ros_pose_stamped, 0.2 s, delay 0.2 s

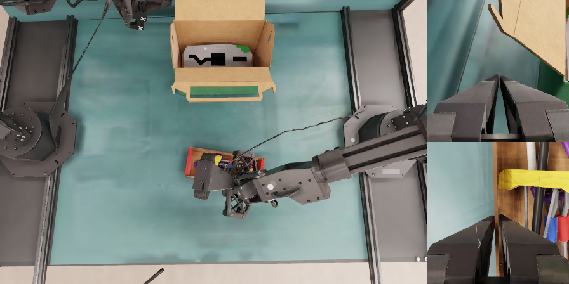R -116 -43 25, 6 26 -96, 98 -18 2, 2. L 309 115 164, 19 -87 -46, -98 -22 1, 0. Camera -137 12 681, 19 -2 -98, 0 -100 2
right_pose: {position: {x: -0.1163, y: -0.0434, z: 0.0251}, orientation: {x: -0.760, y: -0.637, z: -0.107, w: 0.079}}
right_gripper: {position: 0.0023}
left_pose: {position: {x: 0.3092, y: 0.1152, z: 0.1642}, orientation: {x: 0.666, y: -0.533, z: 0.405, w: 0.329}}
left_gripper: {position: 0.0000}

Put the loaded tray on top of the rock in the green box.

right_pose: {position: {x: -0.1221, y: -0.0418, z: 0.0297}, orientation: {x: -0.754, y: -0.643, z: -0.106, w: 0.086}}
right_gripper: {position: 0.0000}
left_pose: {position: {x: 0.3092, y: 0.1151, z: 0.1643}, orientation: {x: 0.666, y: -0.533, z: 0.406, w: 0.329}}
